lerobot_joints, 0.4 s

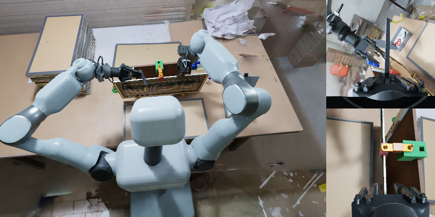R joints -74 -71 40 92 86 -5 -65, 486 -168 355, 20 28 -94, 98 1 21, 39. L joints 87 39 -71 -105 -52 -30 36, 447 31 429, 18 -88 -44, -44 33 -83, 11. Camera -193 -37 1215, 47 -3 -88, -9 -100 -1
{"right_j1.pos": -74.2, "right_j2.pos": -71.5, "right_j3.pos": 40.0, "right_j4.pos": 91.7, "right_j5.pos": 86.2, "right_j6.pos": -5.2, "right_j7.pos": -65.5, "right_grip.pos": 44, "left_j1.pos": 87.4, "left_j2.pos": 38.8, "left_j3.pos": -71.0, "left_j4.pos": -105.3, "left_j5.pos": -51.7, "left_j6.pos": -30.0, "left_j7.pos": 35.6, "left_grip.pos": 12}

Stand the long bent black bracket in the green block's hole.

{"right_j1.pos": -74.2, "right_j2.pos": -71.5, "right_j3.pos": 40.0, "right_j4.pos": 91.7, "right_j5.pos": 86.2, "right_j6.pos": -5.2, "right_j7.pos": -65.5, "right_grip.pos": 45, "left_j1.pos": 98.5, "left_j2.pos": 43.5, "left_j3.pos": -75.8, "left_j4.pos": -101.0, "left_j5.pos": -50.3, "left_j6.pos": -33.1, "left_j7.pos": 21.6, "left_grip.pos": 0}
